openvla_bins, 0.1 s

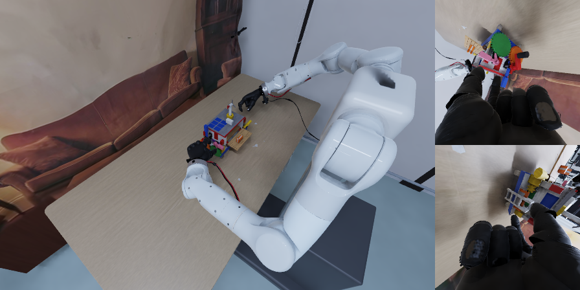R 168 -204 1172, -43 80 -43, 75 4 -66, 38, tips 3 -125 192, 4 -171 195, -6 -136 119, 4 -135 105, 26 -135 103. L -25 9 896, 72 -17 68, -56 -72 41, 33, tips 13 132 193, 17 175 190, -2 143 106, 14 142 90, 40 133 86. Camera 843, 0 -67 -75

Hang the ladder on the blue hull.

129 129 130 124 129 127 115 128 128 128 128 128 128 128 128 128 128 128 128 128 128 128 128 128 128 128 128 128 97 128 128 128 128 128 128 128 128 128 128 128 128 128 128 128
